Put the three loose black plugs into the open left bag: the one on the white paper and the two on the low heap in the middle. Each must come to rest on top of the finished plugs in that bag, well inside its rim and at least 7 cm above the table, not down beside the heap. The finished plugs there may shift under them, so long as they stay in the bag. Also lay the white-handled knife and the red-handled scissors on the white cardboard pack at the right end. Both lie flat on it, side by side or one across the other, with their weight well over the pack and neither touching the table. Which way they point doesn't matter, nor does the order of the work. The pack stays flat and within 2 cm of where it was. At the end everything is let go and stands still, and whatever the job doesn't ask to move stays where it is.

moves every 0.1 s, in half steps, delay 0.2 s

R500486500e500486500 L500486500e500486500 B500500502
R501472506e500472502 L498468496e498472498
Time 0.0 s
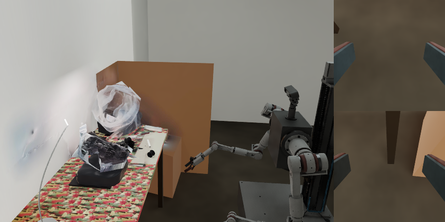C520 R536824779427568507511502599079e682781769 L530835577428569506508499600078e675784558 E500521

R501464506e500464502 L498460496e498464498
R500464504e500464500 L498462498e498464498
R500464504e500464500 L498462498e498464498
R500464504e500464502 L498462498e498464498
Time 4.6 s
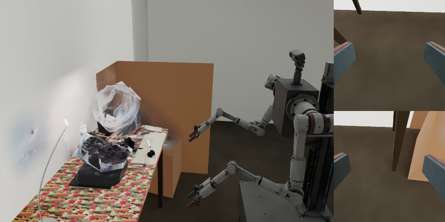C520 R543748769430571507511501599079e678728764 L526755584430571506509500600078e662729561 E500521

R528390446502500496500 L480370539502504498500
R528390444500500496500 L483370540
R532394446500500496500 L487370540500502500500
R534392446500500498500 L489370542
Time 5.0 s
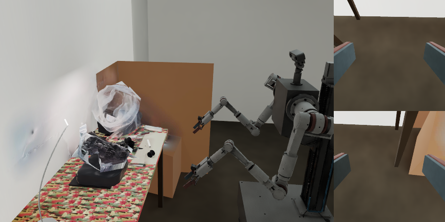C520 R551725757434575507511500599079e666725758 L523729592432573507511500599078e643725567 E500521

R537396443 L491368541
R537396441 L495370541
R543398442 L497370539
R545400442 L499370540
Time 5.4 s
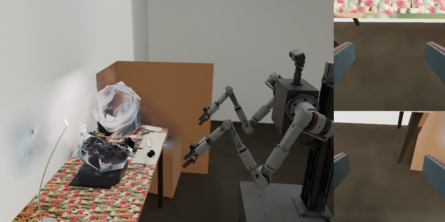C520 R559704746436577507511500599079e651717751 L522702600433574508512500599078e623714576 E500521

R547402440 L503370540
R551404439 L503368540
R551412441e423420477 L507374539e425396533
R550416444e425414479 L509380539e434396524
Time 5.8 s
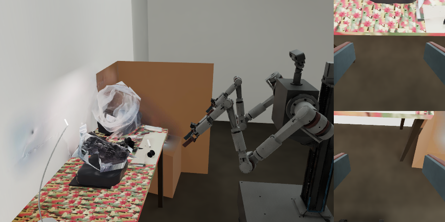C520 R571683733437577507511500599079e635705743 L523675608432573508512500599078e605697586 E500521

R536436461 L505410526
R523458473 L504438518
R512480486 L503470510
R502492496 L500490502e491486493
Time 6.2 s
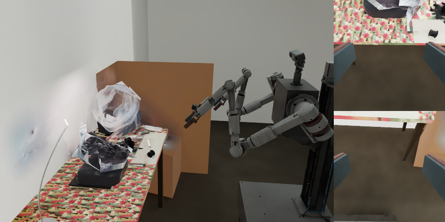C520 R581669723436576507511500599079e622691738 L524654615432573508512500599078e593679592 E500521

Le495494489
hold
hold
hold
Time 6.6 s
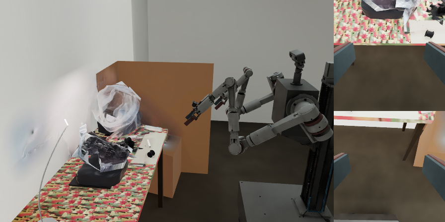C520 R581667722436576507511500599079e621688737 L525652617432573509513500599078e592677593 E500523

E500625
E500625
E500577
E500519
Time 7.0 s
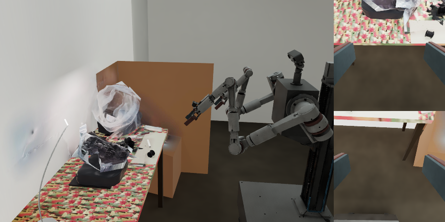C520 R581667722435576507511500599079e621688737 L525651617432573509513500599078e592677593 E500534

hold
hold
B505499500
B510498500
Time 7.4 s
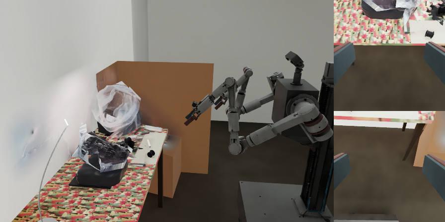C520 R581667722435576507511500599079e621688737 L525651617432573509512500599078e592677593 E500546

B514498500
B517497500
B518496500
B519496500
B519496500
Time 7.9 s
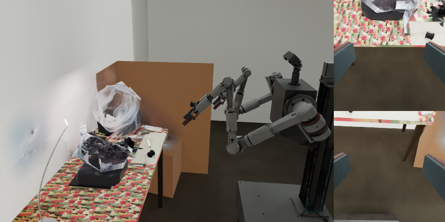C520 R578667723435576507511500599079e618688738 L522651618432573509512500599078e589677593 E500546

B519496500
B519496500
B519496500
B518496500
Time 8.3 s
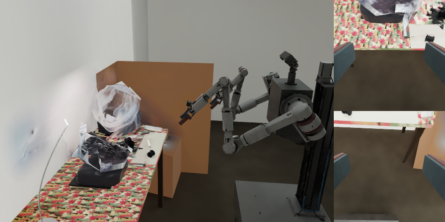C520 R573667724435576507511500599079e613688739 L517651619432573509512500599078e584677595 E500546

B518496500
B518496500
B519496500
B519496500
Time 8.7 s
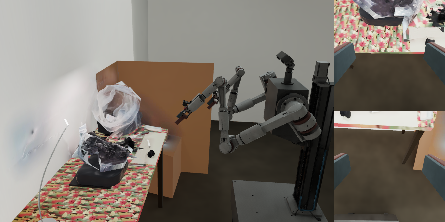C520 R568667726435576507511500599079e608688741 L511651621432573509512500599078e579677596 E500546

B519496500
B519496500
B518496500
B518496500
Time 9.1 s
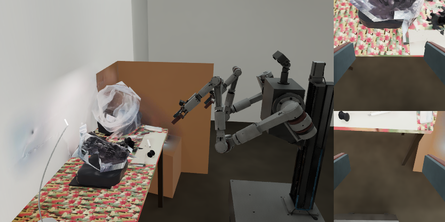C520 R564667727435576507511500599079e603688742 L507651622432573509512500599078e575677598 E500546

B518496500
B518496500
B519496500
B519496500
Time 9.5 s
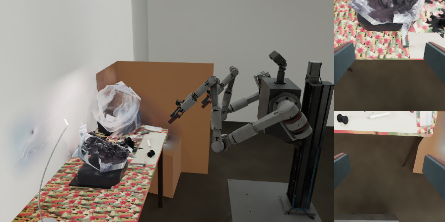C520 R559667729435576507511500599079e599688743 L503651623432573509512500599078e570677599 E500546

B519496500
B519495500
B519495500
B518496500
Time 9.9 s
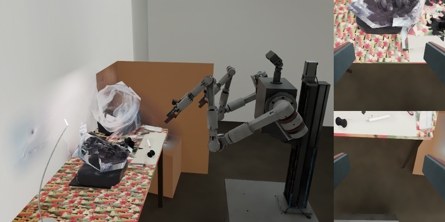C520 R554667730435576507511500599079e594688745 L498651625432573509512500599078e565677601 E500546

B518496500
B518496500
B519496500
B519496500
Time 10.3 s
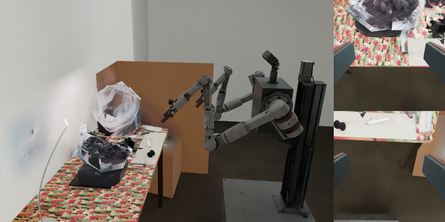C520 R550667732435576507511500599079e589688746 L493651626432573509512500599078e560677602 E500546

B519496500
B519496500
B518496500
B518496500
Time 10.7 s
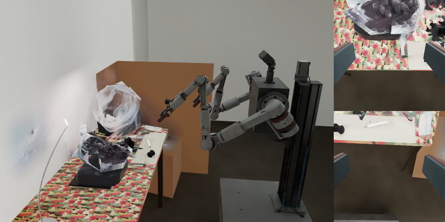C520 R544667733435576507511500599079e584688748 L488651628432573509512500599078e555677604 E500546

B518496500
B519496500
B519496500
B519496500
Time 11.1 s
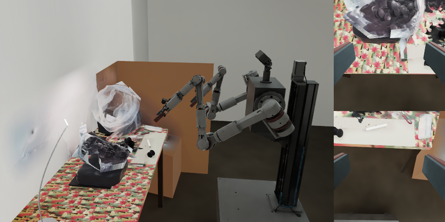C520 R540667734435576507511500599079e580688749 L484651629432573509512500599078e551677605 E500546

B519496500
B518496500
B518495500
B518495500
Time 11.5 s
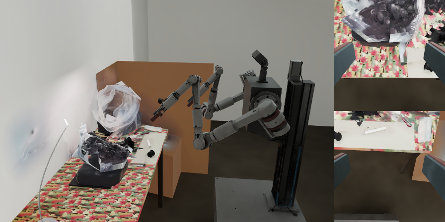C520 R535667736435576507511500599079e575688751 L479651631432573509512500599078e546677606 E500546

B519496500
B519496500
B519496500
B519496500
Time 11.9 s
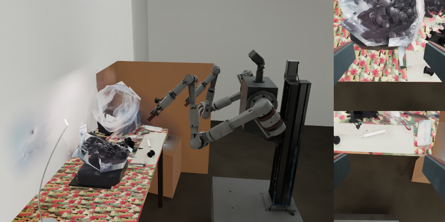C520 R531667738435576507511500599079e570688752 L474651632432573509512500599078e541677608 E500546

B518496500
B518496500
B518496500
B519496500
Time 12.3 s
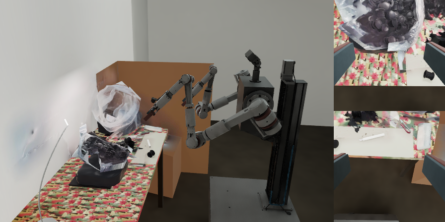C520 R526667739435576507511500599079e565688754 L469651634432573509512500599078e537677609 E500546

B519496500
B519496500
B519496500
B518496500
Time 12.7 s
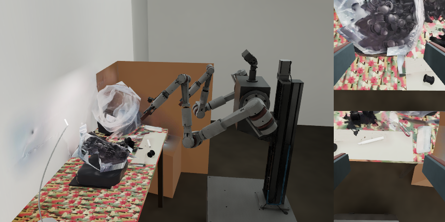C520 R521667740435576507511500599079e561688755 L464651635432573509512500599078e532677611 E500546

B518496500
B518496500
B519496500
B519496500
